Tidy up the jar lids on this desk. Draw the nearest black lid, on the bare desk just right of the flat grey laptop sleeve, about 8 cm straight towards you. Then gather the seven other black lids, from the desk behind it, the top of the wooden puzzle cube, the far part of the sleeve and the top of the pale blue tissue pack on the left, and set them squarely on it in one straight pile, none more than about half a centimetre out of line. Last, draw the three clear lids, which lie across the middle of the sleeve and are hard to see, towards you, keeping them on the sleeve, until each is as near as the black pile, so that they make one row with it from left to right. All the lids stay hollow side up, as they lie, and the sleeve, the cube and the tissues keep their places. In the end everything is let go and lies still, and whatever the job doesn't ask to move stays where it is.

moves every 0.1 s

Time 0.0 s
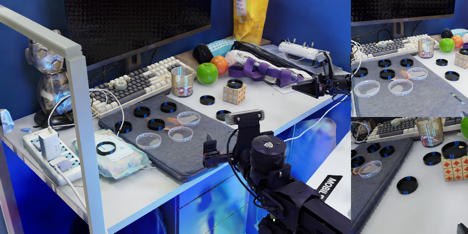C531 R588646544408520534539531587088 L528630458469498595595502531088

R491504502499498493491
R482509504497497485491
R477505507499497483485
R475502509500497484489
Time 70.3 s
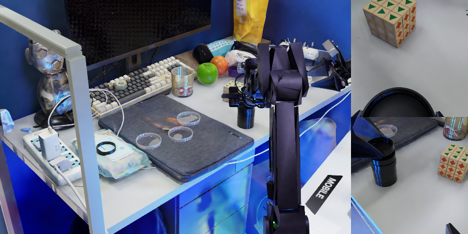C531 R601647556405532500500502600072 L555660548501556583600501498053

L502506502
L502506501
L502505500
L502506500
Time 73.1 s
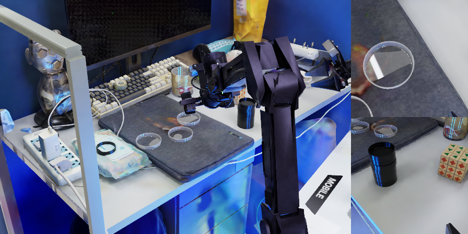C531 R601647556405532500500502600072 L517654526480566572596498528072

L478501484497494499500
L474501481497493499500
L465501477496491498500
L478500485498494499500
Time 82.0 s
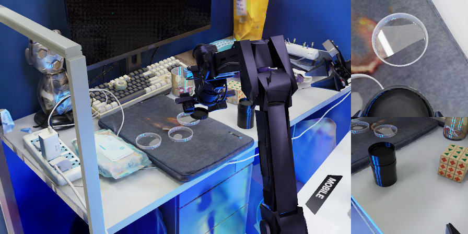C531 R601647556405532500500502600072 L517657524484581557597501526052

L525497510500506499490
L530497511500506499490
L538496515500508499490
L528497511500506499490
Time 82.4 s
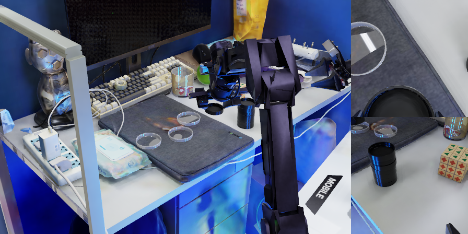C531 R601647556405532500500502600072 L529656529489581558599501517052

L525497510500506499490
L529497511499506500490
L536496514500508500490
L529497509500506499490
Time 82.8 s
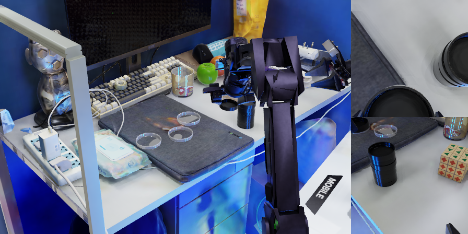C531 R601647556405532500500502600072 L540655533494581559600501508052

L522497507500505499490
L519497508500504499490
L520498507500504499490
L518498505499504499490
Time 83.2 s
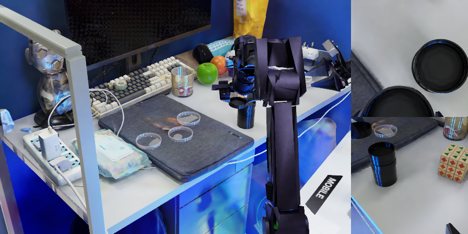C531 R601647556405532500500502600072 L546655536497581559600501504052

L514498504499503499490
L511498504
L510498503500503499490
L510498503
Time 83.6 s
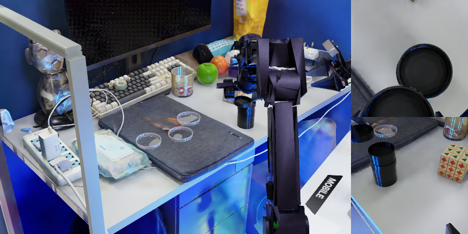C531 R601647556405532500500502600072 L549655537499581559600501501052

L510497503
L511498503500503500490
L507498502
L503498501
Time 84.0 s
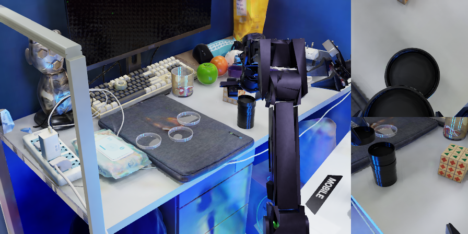C531 R601647556405532500500502600072 L552655538500581559600501499052

L502498500
L502498500
L502498500
L502499500
hold
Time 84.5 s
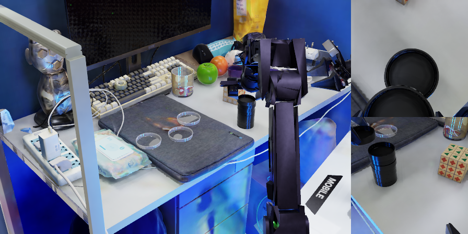C531 R601647556405532500500502600072 L552654538500581559600501498052

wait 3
L503500508
L505500516
L506503519500501499490
L505505517
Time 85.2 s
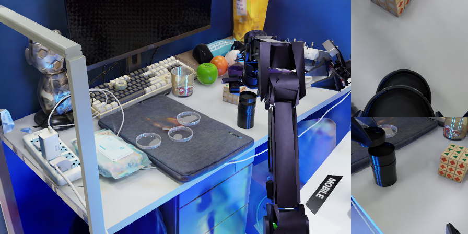C531 R601647556405532500500502600072 L554655544501581559600501497052

L503507512
L502508508
L501508504
L500506502
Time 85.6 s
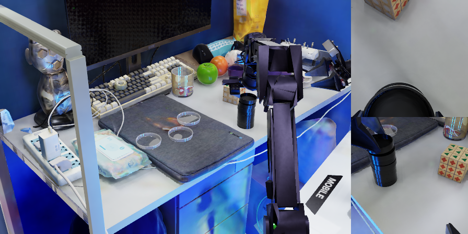C531 R601647556405532500500502600072 L555658547502581558600501496052

L500504502
L500504501
L500504501
L499502501
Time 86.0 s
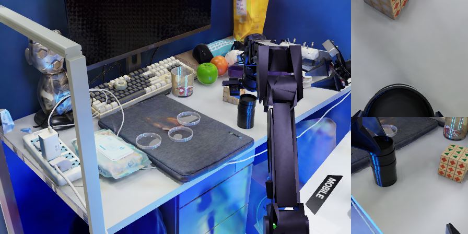C531 R601647556405532500500502600072 L555659547502581558600501496052

L499501501500500500520
L500501501500500500520
L500501501500500500514
L499500501
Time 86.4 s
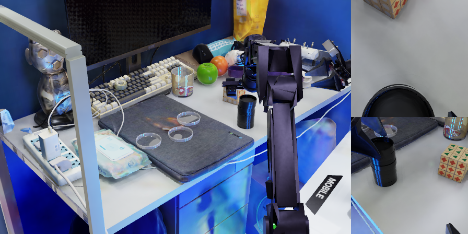C531 R601647556405532500500502600072 L555659547502581558600501496071

L499499500
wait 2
L498487500
L498476500
L484481494498496500482
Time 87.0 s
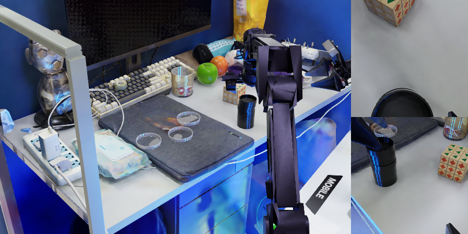C531 R601647556405532500500502600072 L554654548501581559600500497068

L470493488495493500482
L462498485494492500490
L461500486496491500481
L464502487496492500482
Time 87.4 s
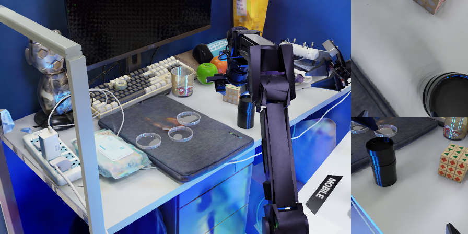C531 R601647556405532500500502600072 L541654543496584554600500507042

L465506487496492500490
L476505490497495500500
L476505489496495500481
L472505488496494500481
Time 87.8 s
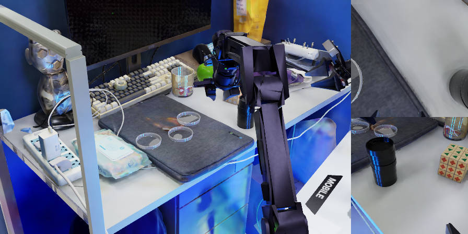C531 R601647556405532500500502600072 L530657540493586550599500514023

L468507487496493500490
L474506490497494500500
L480507491496495500482
L484507492496496499482
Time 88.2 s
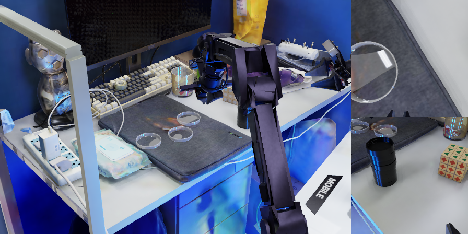C531 R601647556405532500500502600072 L521658537490588547598500521003

L483507492496496499494
L484506492497496500500
L489505494498497500500
L492505495498498500500
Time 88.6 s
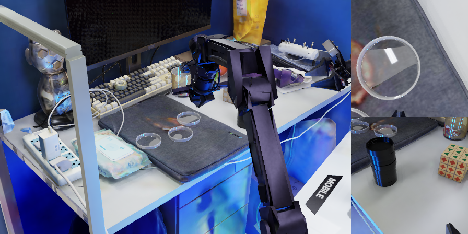C531 R601647556405532500500502600072 L515659535488589545597500525000

L493505495498498500500
L492505495497498500500
L492505495497498500500
L492505495497498500500
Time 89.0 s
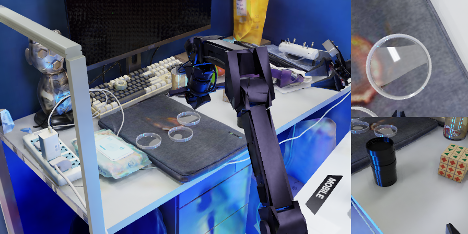C531 R601647556405532500500502600072 L512661534488589543596500527000

L495503496
L498502497
L500502497
L500502497
L500502497
L500502497
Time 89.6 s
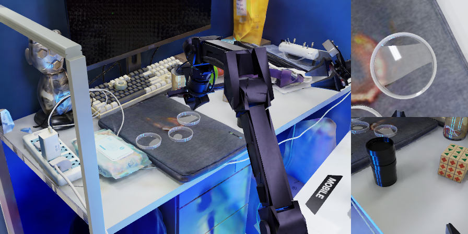C531 R601647556405532500500502600072 L511661534488590542596500528000

L500501498
hold
hold
hold
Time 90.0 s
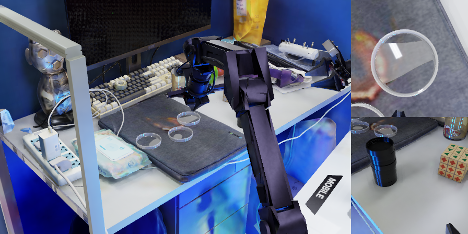C531 R601647556405532500500502600072 L511661533487590541596501528000

hold
L500507510501500500500
L499514519503500500500
L500524523
L500528523503500501500
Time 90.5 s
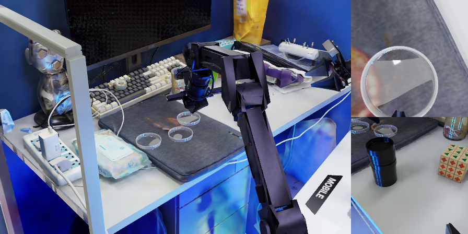C531 R601647556405532500500502600072 L511668539487589543596500528000

L501523514
L502517506
L506508498
L511502493
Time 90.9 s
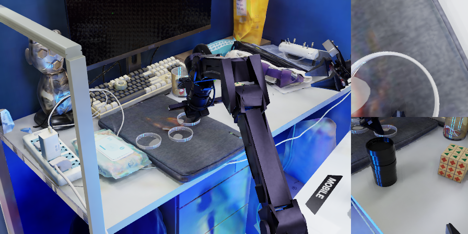C531 R601647556405532500500502600072 L513675540486589543596501529000

L519496487
L525496483
L528496479
L530497478
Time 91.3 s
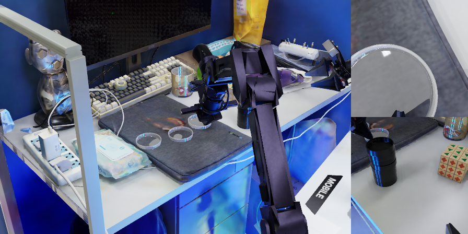C531 R601647556405532500500502600072 L522674532486589544596501528000

L520498486
L520498486
L523499481
L519498484
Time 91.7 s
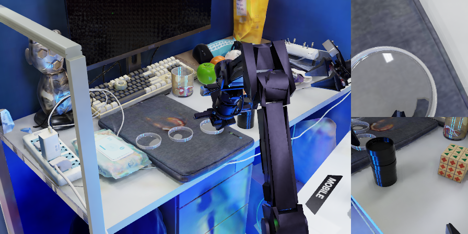C531 R601647556405532500500502600072 L531674525486589544596501528000

L518499487
L519499484
L517498485
L514499491
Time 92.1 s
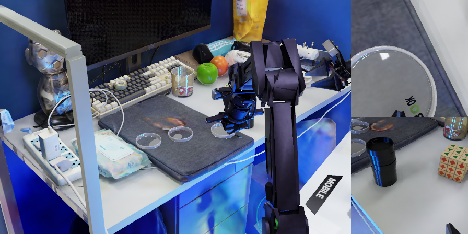C531 R601647556405532500500502600072 L538674520486589544596501528000

L503498497
L498497501
L495486501
L493475500499499500500
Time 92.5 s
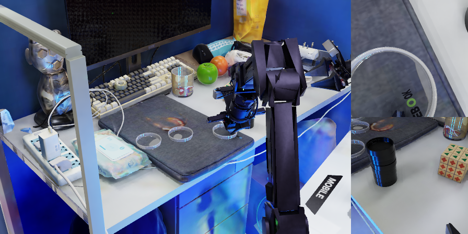C531 R601647556405532500500502600072 L538671520486589544596501528000

L481475496496498498500
L469483491492498497500
L465490486490498497500
L467496486489498497500
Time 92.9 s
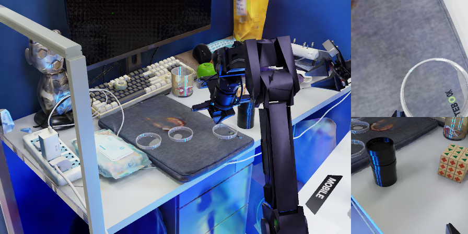C531 R601647556405532500500502600072 L526663517486592537594501533000

L469499486489499496500
L469500487489499495500
L479500490492500497500
L484501491493500497500
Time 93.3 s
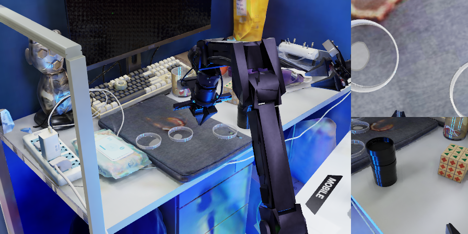C531 R601647556405532500500502600072 L515662514489596526593501536000

L487500493494500497500
L485500493495500497500
L486501493495500498500
L490501495496500498500
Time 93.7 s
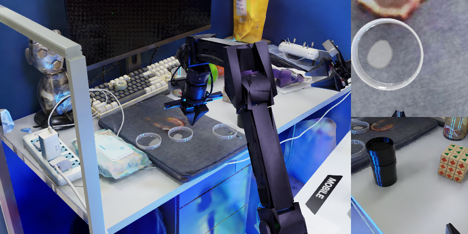C531 R601647556405532500500502600072 L509662512491597521593501538000

L494501495496500498500
L494501496497500498500
L494501496497501498500
L494502496497501498500
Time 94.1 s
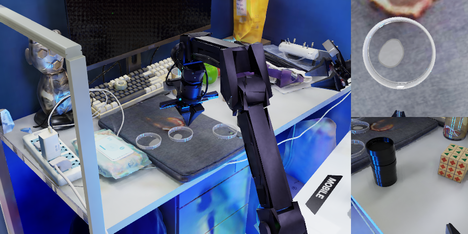C531 R601647556405532500500502600072 L507661511492598518592501538000

L494501496497500498500
L497501497
L500502498
L502502499
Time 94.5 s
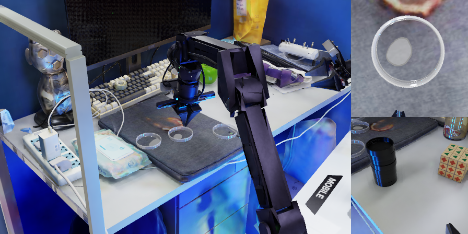C531 R601647556405532500500502600072 L505661510492598516592501539000

L501502500
L501502500
L501502499
hold
hold
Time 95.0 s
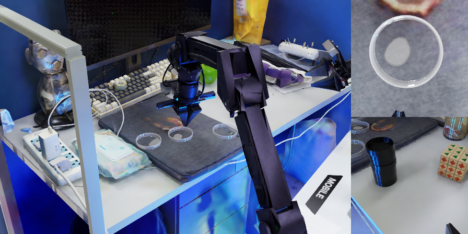C531 R601647556405532500500502600072 L505662510493598516592500538000

hold
L500508508
L499515517
L499523520
L500525518
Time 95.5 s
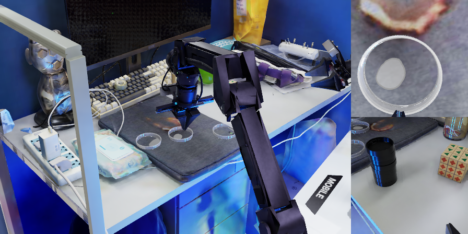C531 R601647556405532500500502600072 L505669515494599515593500538000

L501521511
L502515505
L507507498
L511500494
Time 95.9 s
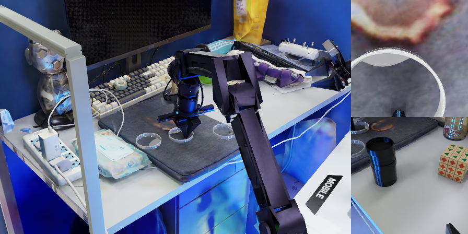C531 R601647556405532500500502600072 L506675515494599514593500538000

L518495488
L523496485
L526497482
L528497480
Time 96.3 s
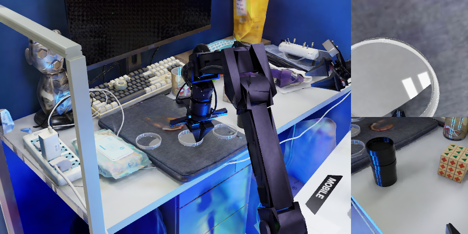C531 R601647556405532500500501600072 L516674508494599514593500537000

L518497487
L516497489
L517498487
L515497488
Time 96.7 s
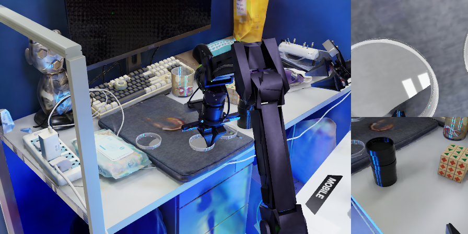C531 R601647556405532500500501600072 L523674502494599515593500537000

L512498493
L503497499
L498495502
L495486502
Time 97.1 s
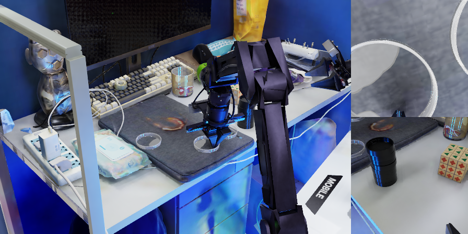C531 R601647556405532500500501600072 L525673501494599515593500537000

L495477501
L482477501501498501500
L469480501502496501500
L469487499501496501500
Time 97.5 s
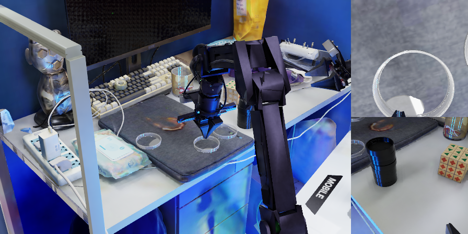C531 R601647556405532500500501600072 L517666502493598517591500541000

L470492499500496501500
L468495500500496501500
L466496501500496501500
L464496500501496501500
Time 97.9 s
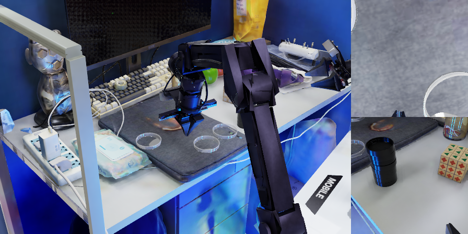C531 R601647556405532500500501600072 L504664502491598517588500547000

L465496500501496501500
L468496501501496500500
L480498501
L485499500500498500500
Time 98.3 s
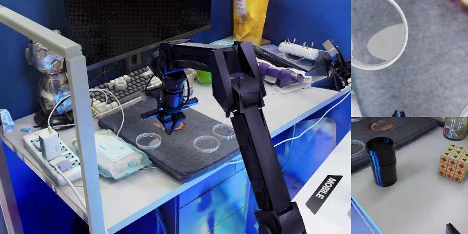C531 R601647556405532500500501600072 L493663501490598517586500551000

L486498502
L484497501500498500500
L485498500
L490499500
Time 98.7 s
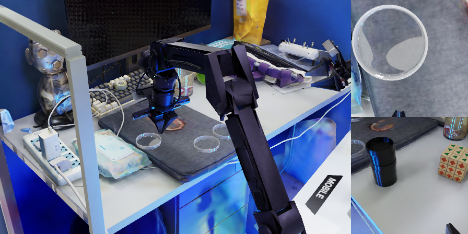C531 R601647556405532500500501600072 L488662502489598517585500553000

L492499501501499501500
L493498501
L492498502
L491498502
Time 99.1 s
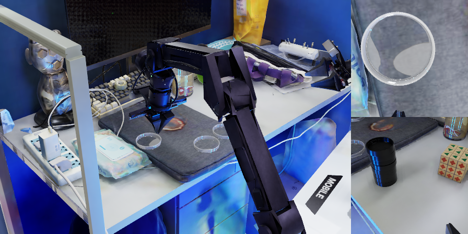C531 R601647556405532500500501600072 L485662502489598517584500554000

L492499501500499500500
L496499500
hold
hold
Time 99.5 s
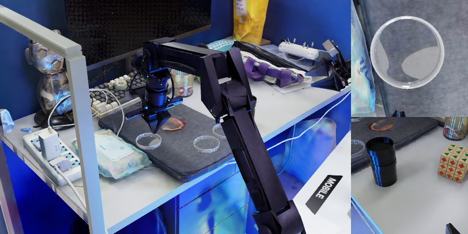C531 R601647556405532500500501600072 L484662501489598517584500554000

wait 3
L497508510
L494516518
L496526518
L497529514
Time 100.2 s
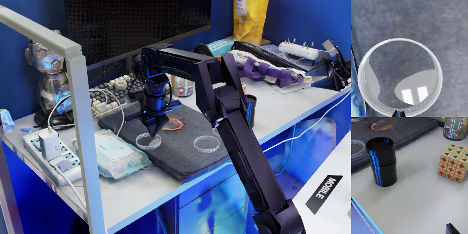C531 R601647556405532500500501600072 L482669507489598516584500554000

L499521507
L501513501
L508505494
L512497492
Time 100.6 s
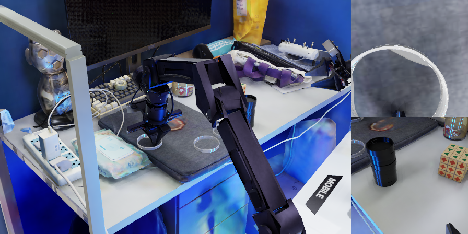C531 R601647556405532500500501600072 L484675505490598516584500554000

L520496485
L525497480
L516496487
L516497488
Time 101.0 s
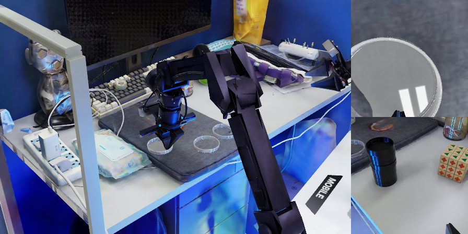C531 R601647556405532500500501600072 L493674499490598516585499553000

L521498482
L518497485
L518497486
L521498481
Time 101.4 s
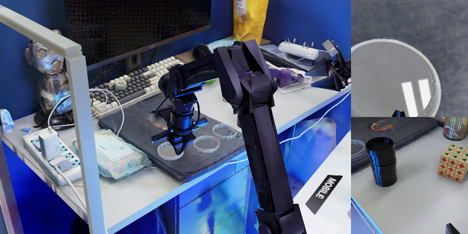C531 R601647556405532500500501600072 L502674492490598517585500553000

L517497484
L516497487
L518498484
L516498485
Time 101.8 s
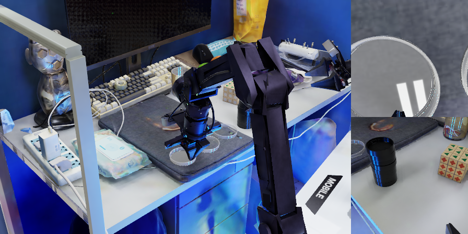C531 R601647556405532500500501600072 L510674486490598517585500553000

L510499491
L502498496
L498497500
L496487501500499501515
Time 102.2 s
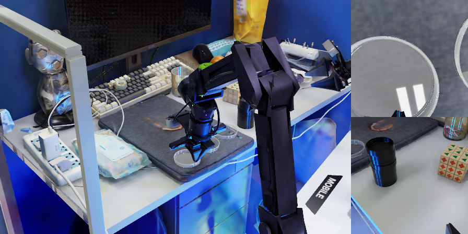C531 R601647556405532500500501600072 L512673485490598517584499553002

L497477501500499501515
L499471496500499501530
L501468492500499501520
L504468487499499501529
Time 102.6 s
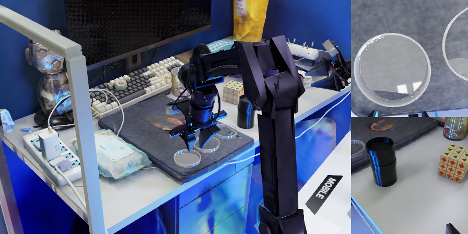C531 R601647556405532500500501600072 L512662484489598518584499554037

L505470483499500501520
L506471481499500501530
L506470481499499501521
L503481488499499501511
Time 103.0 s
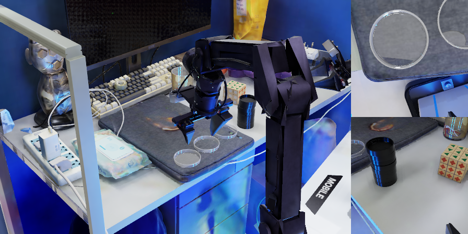C531 R601647556405532500500501600072 L514651478489598518584499554071

L501493494
L499501498
L498501499
L498500499
